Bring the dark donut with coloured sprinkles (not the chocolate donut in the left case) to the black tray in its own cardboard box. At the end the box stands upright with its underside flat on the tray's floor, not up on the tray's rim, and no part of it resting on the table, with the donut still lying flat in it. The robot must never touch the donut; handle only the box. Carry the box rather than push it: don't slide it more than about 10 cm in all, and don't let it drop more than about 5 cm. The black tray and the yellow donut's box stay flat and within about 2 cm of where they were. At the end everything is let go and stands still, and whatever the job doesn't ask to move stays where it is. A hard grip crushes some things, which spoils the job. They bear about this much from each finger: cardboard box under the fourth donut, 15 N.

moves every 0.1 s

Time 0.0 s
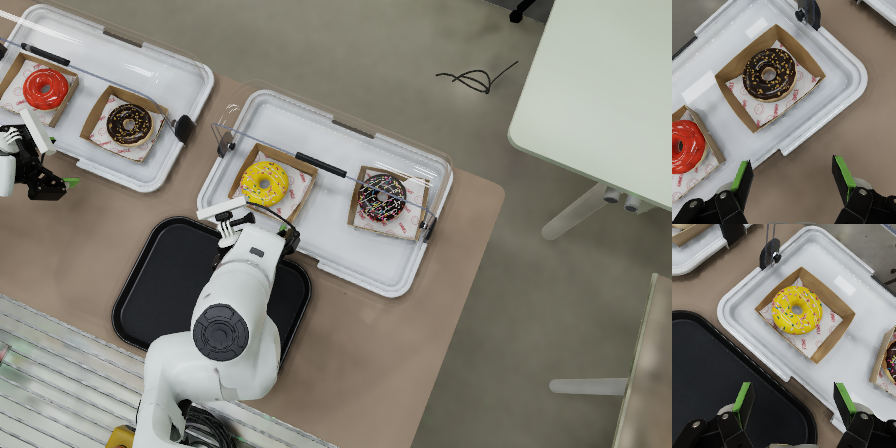C576 R465741300501585552593480530087e466629169 L369747339534588533552512415088e279630250

R515501499499494496460
R530502498498487492460
R525502499499492495460
R520502499499492495460
R523503499498487492460
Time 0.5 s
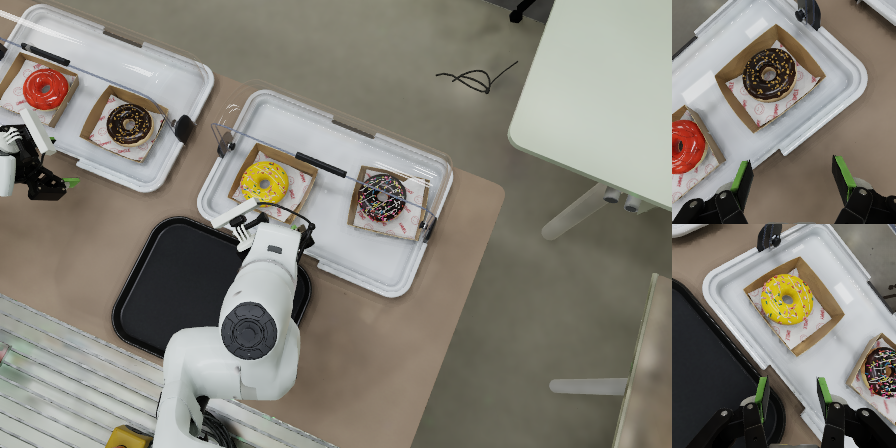C576 R476742300502586551584471546051e469629170 L369747339534588533552512415088e279630250

R525503499499492495460
R523502500499491495469
R524504499498487492478
R525503499498492495488
R522502500499491495500
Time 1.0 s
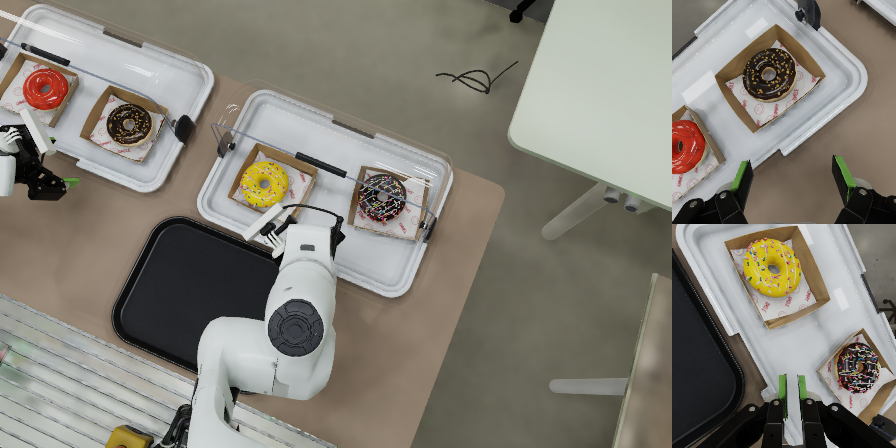C576 R490743299503587549570463561015e474629171 L369747339534588533552512415088e279630250

R524503500499487492500
R525504499499492494500
R522503501499492494500
R524504501498487493500
R526504499498492495500
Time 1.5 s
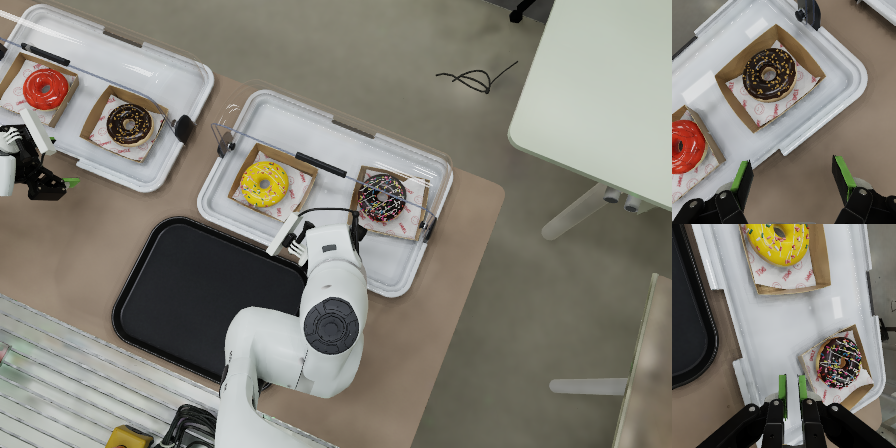C576 R504745299505588548552457574015e477630173 L369747339534588533552512415088e279630250

R522504500498491495500
R523505501499487492500
R525505499499492495500
R520504501499493495500
R517505502499490494500
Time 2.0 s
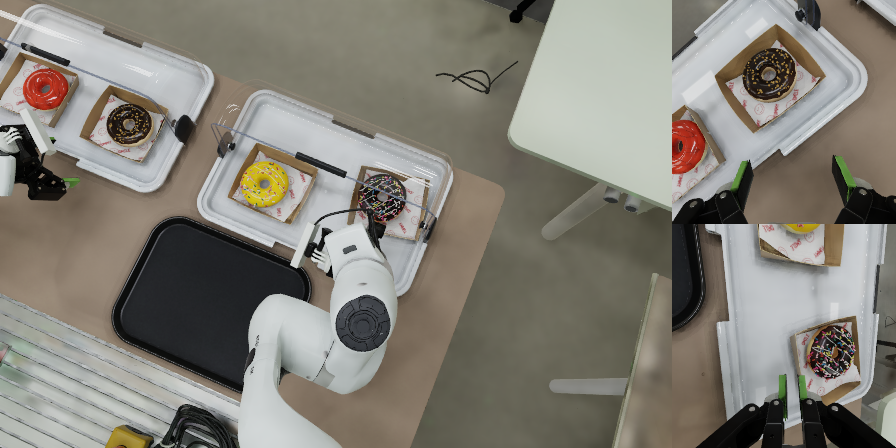C576 R515747298506588547533454583015e479630177 L369747339534588533552512415088e279630250

R525506500499491494500
R518505501499493496500
R512504502499495497500
R511505502499497498500
R509503501500497499500
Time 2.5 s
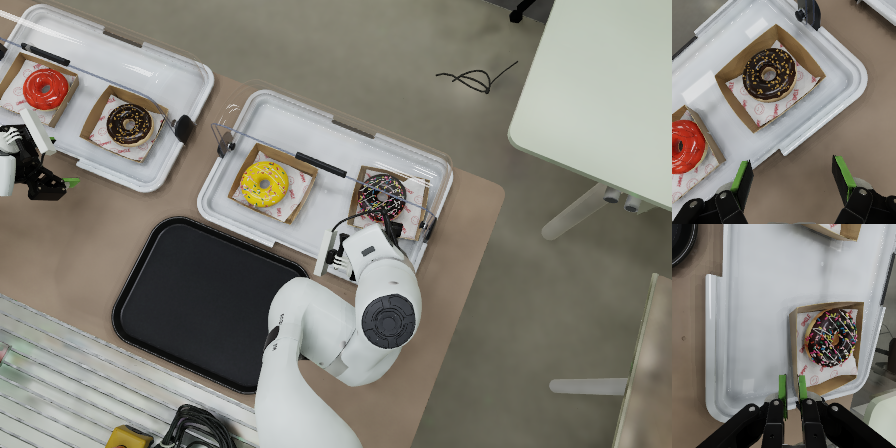C576 R523749299508588546521453586015e479631182 L369747339534588533552512415088e279630250

R507502501500497499500
R507502500500498499500
R507503501499498498500
R507503501499498498500
R505502501
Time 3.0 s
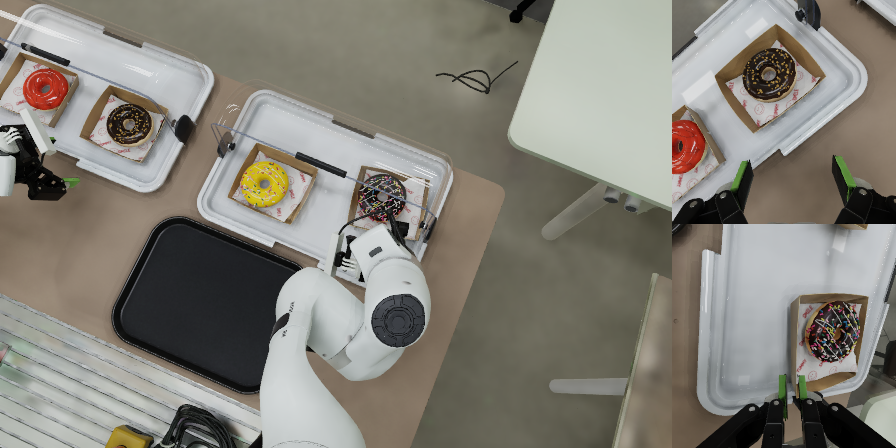C576 R527750299509589546516453587015e478631184 L369747339534588533552512415088e279630250

R502501500
hold
hold
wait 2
R499507506
R497513513500503500500
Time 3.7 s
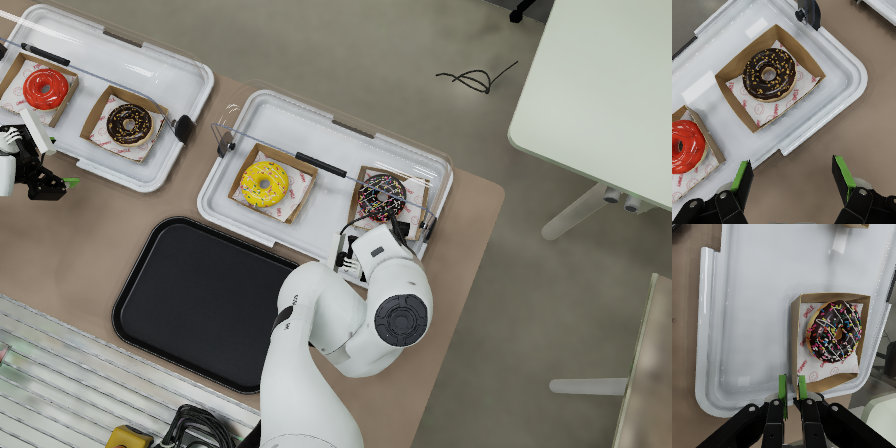C576 R527752300508589546517454587015e476632187 L369747339534588533552512415088e279630250

R499519516
R501520514
R504516508
R504512508
R501507504501500500490
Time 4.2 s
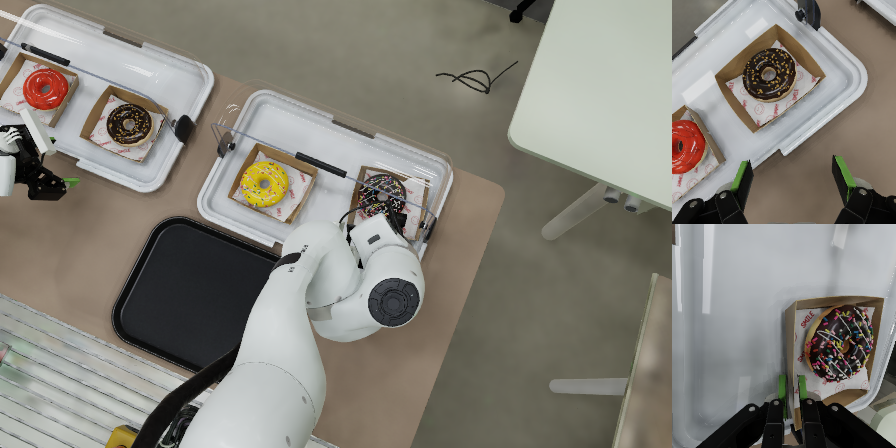C576 R527760306510589545518454587014e467637202 L369747339534588533552512415088e279630250

R501503501500500500490
R500499500500500500492
hold
hold
hold
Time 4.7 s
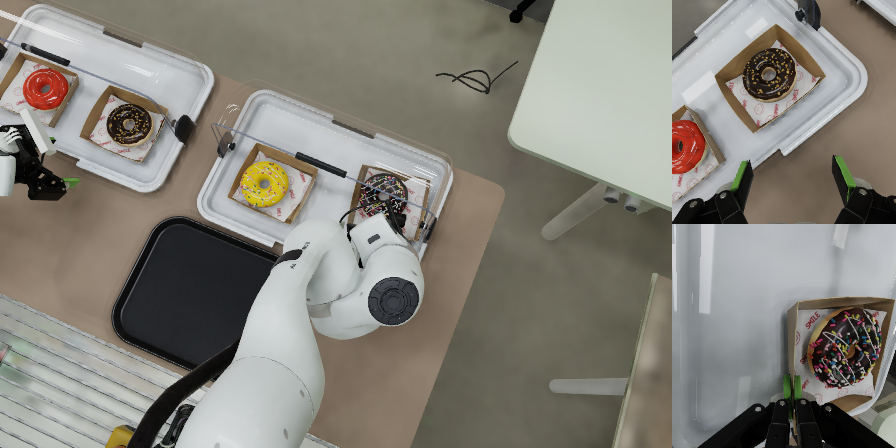C576 R527761306509589545518454587005e467637203 L369747339534588533552512415088e279630250

hold
hold
hold
hold
R489497506
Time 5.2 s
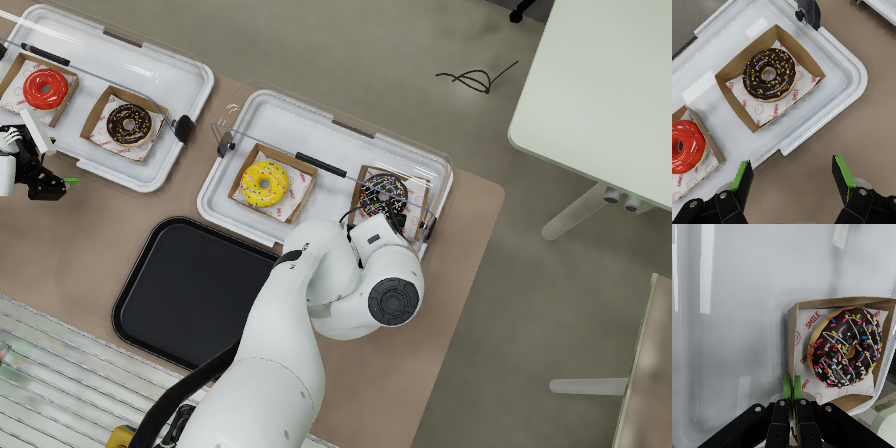C576 R527761306510589545519454587005e467637202 L369747339534588533552512415088e279630250

R477495511
R474486502
R480478490
R497481478
R497488479
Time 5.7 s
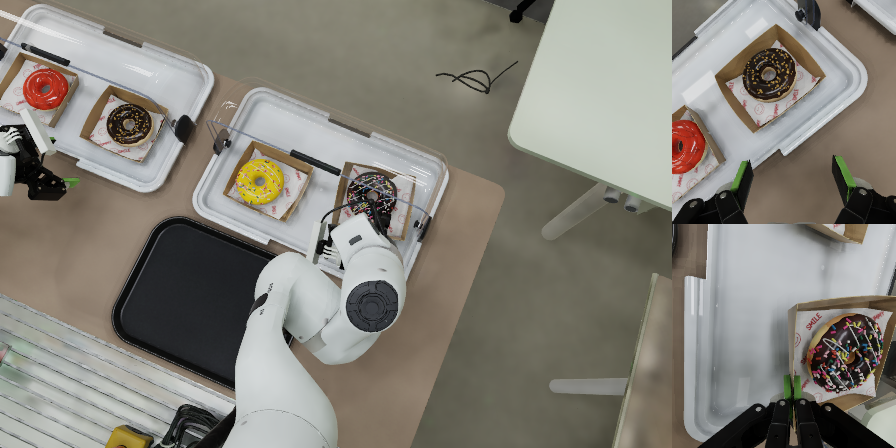C576 R519752303509588546518453586005e474632189 L369747339534588533552512415088e279630250

R496495489
R493493485
R496492485
R499495488
R501502496
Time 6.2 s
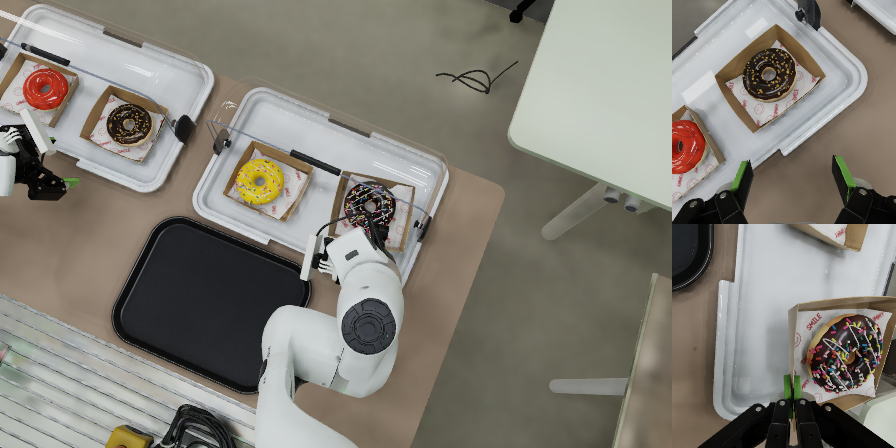C576 R517748298509588547518452586005e482631177 L369747339534588533552512415088e279630250

R499505501
R500503500
R501502498
R501502498
R500502499
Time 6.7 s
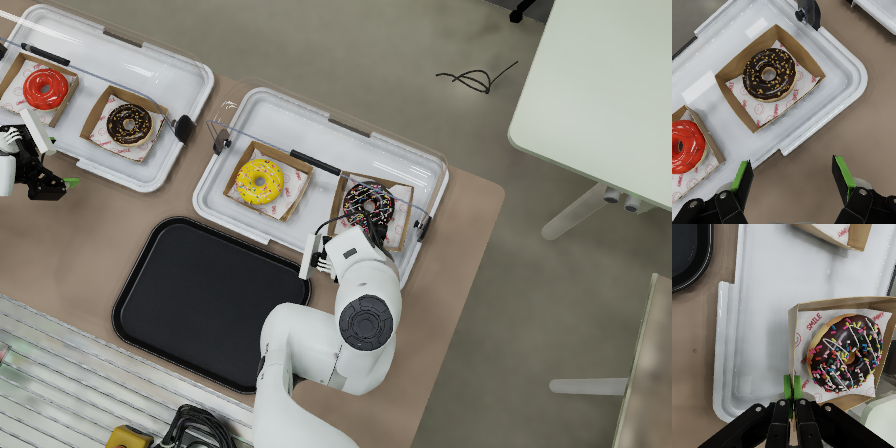C576 R517749298510588546518453586005e481631177 L369747339534588533552512415088e279630250

hold
hold
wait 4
R490500489
R481500477
R483499478
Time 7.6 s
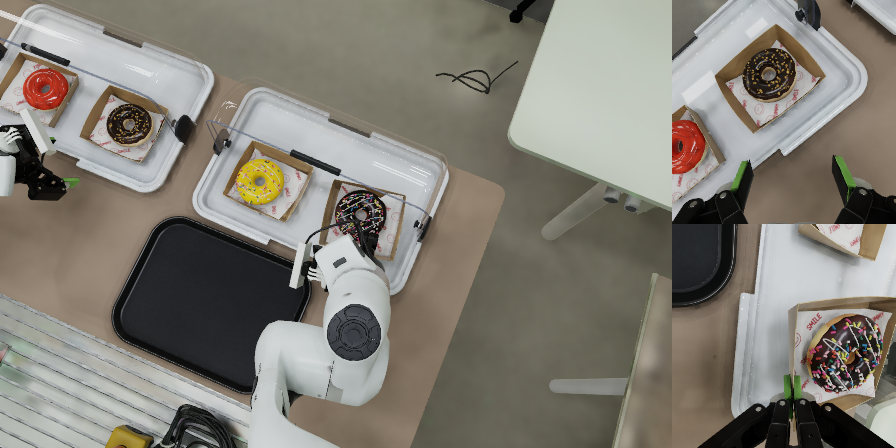C576 R513749293509589545518454587005e481630173 L369747339534588533552512415088e279630250

R485498480
R480500480
R472500473
R474497473
R473498476
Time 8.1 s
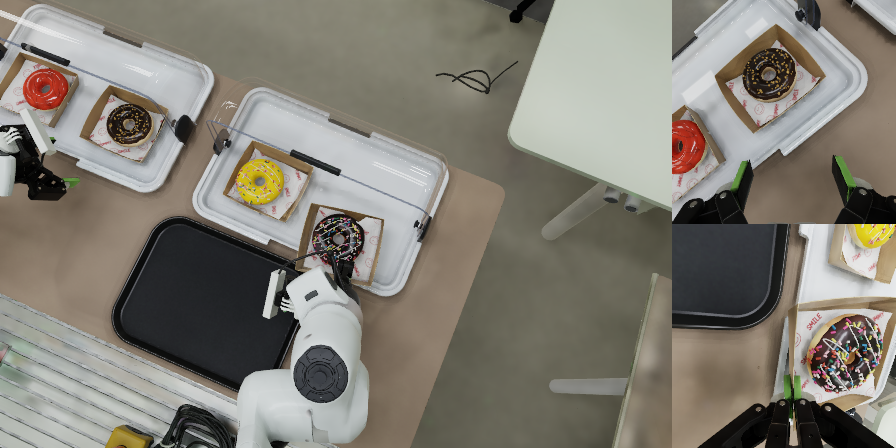C576 R501749281509589545518454587005e478630159 L369747339534588533552512415088e279630250

R471500478
R483499486
R483498487
R476499486
R466500480
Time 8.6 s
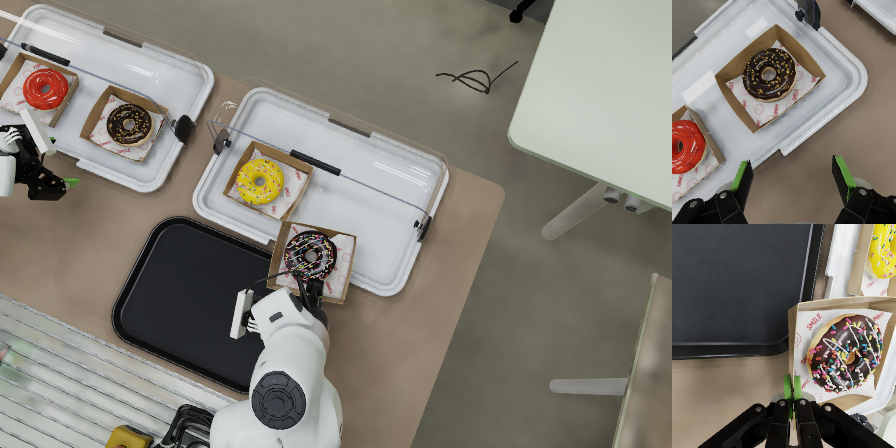C576 R488749273509589545518454587005e474632149 L369747339534588533552512415088e279630250

R481499486
R482499491
R474500492
R463500487
R479499490e504506483
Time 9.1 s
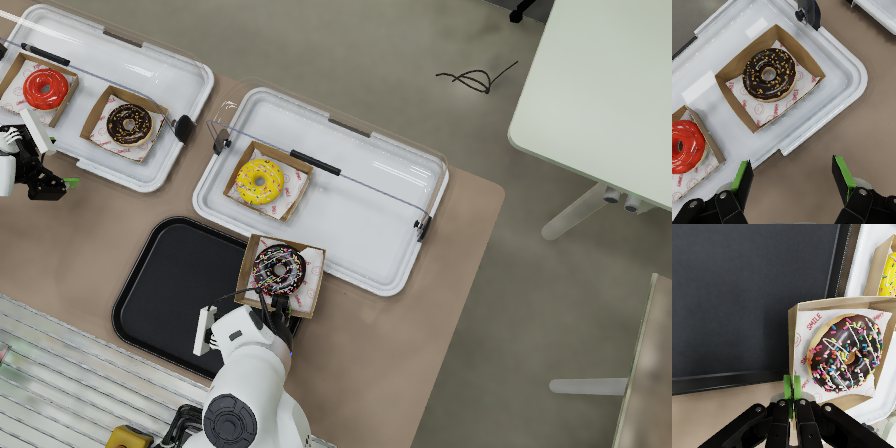C576 R475749267509589545518454587005e472634140 L369747339534588533552512415088e279630250

R480499492e516506487
R473500492
R463499489
R480498493
R481499494
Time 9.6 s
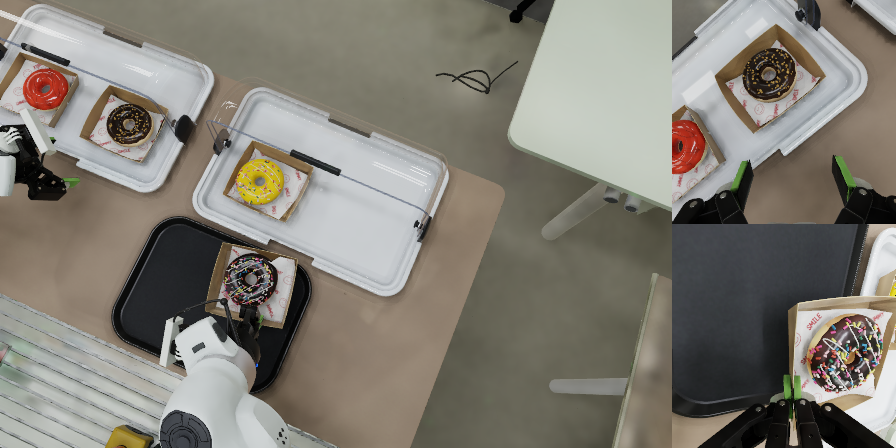C576 R462749264509589545518454587005e481637136 L369747339534588533552512415088e279630250

R473500492
R463500488
R479499493
R482502495
R474507492
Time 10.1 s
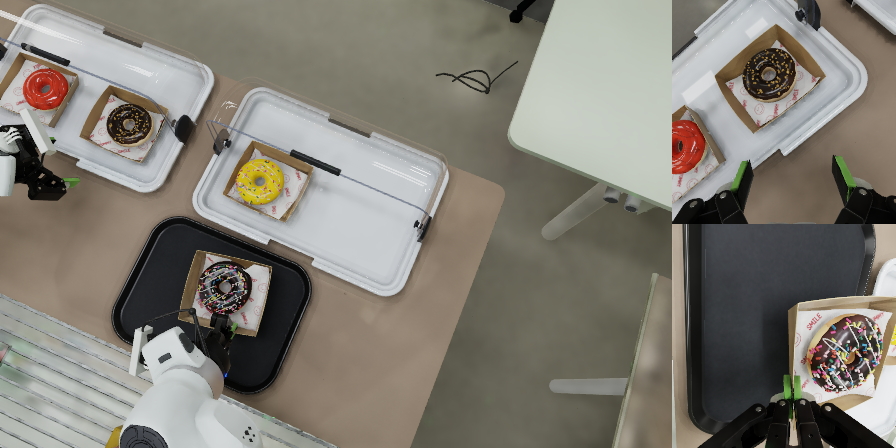C576 R449750259510589545518454587005e484637138 L369747339534588533552512415088e279630250

R468509490
R480517495
R490525499e479487529
R495526500e479488530
R497517501
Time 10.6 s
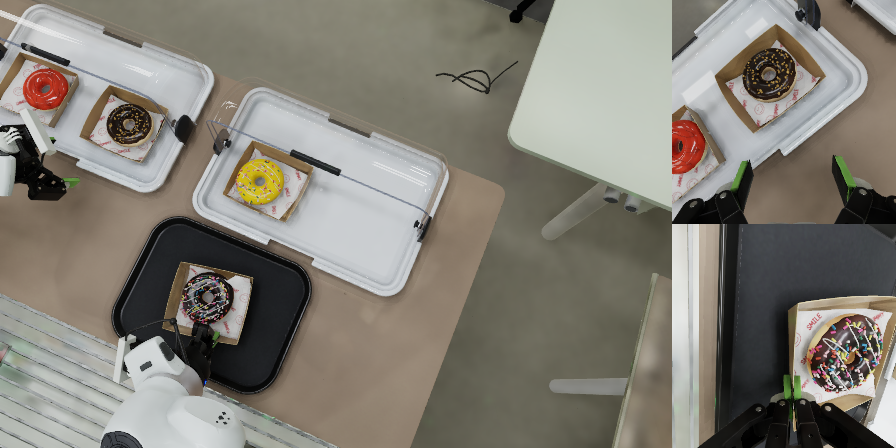C576 R441760257510589545518454587005e477632149 L369747339534588533552512415088e279630250

R500504502502500500514
R500502499501500500507
R500500499500500500505
hold
hold
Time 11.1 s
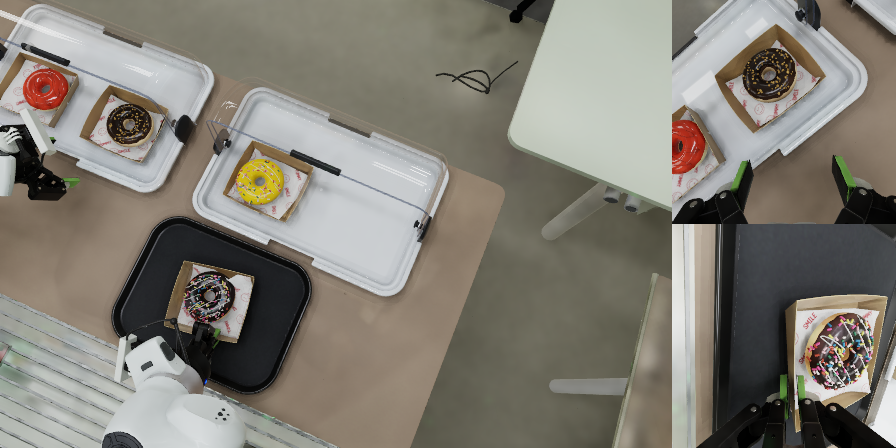C576 R440761257510589545518454587012e477632150 L369747339534588533552512415088e279630250

hold
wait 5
R499486494
R497473488
R496458482
R497455481e592548476
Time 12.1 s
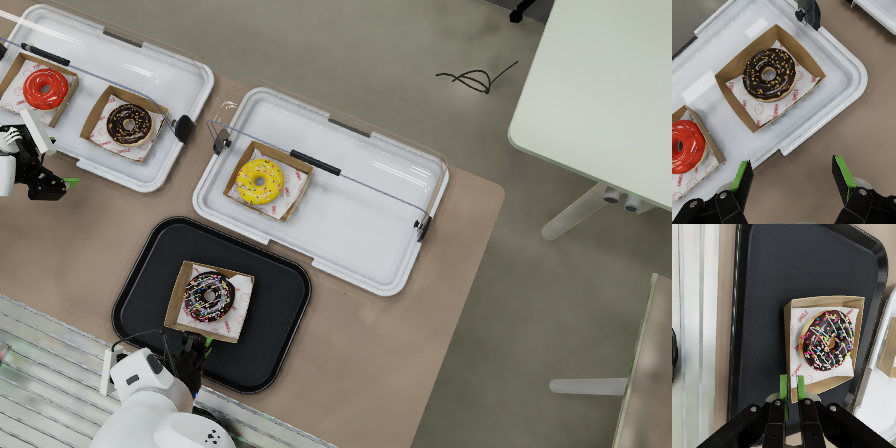C576 R439748252510588546518453586012e498640141 L369747339534588533552512415088e279630250

R500471491e547530487
R500493497
R500505502
R500501503
R500498501
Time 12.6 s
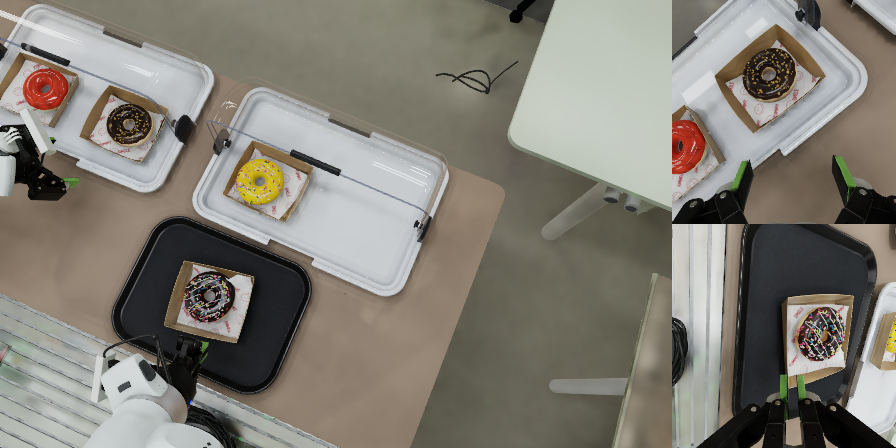C576 R439744251510589545518454587012e509646139 L369747339534588533552512415088e279630250

hold
hold
hold
hold
hold
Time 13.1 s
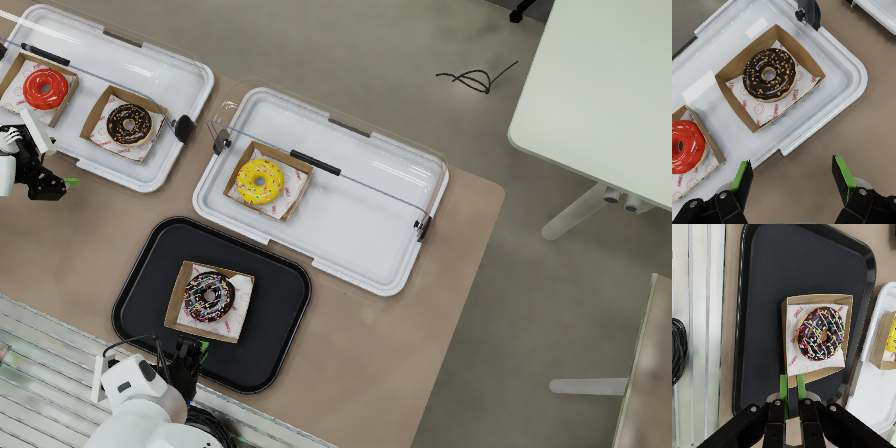C576 R439744251510589545518454587012e509646139 L369747339534588533552512415088e279630250

hold
hold
hold
hold
hold
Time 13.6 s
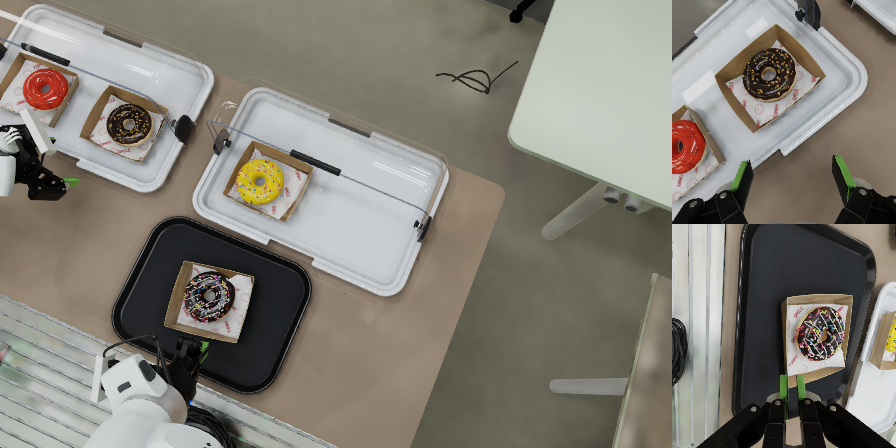C576 R439744251510589545519454587012e509646139 L369747339534588533552512415088e279630250

hold
hold
hold
hold
hold
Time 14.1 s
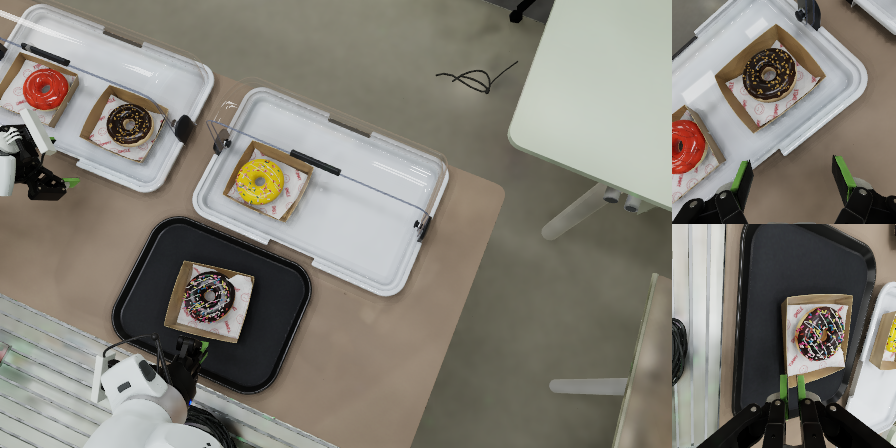C576 R439744251510589545519454587012e509646139 L369747339534588533552512415088e279630250

done
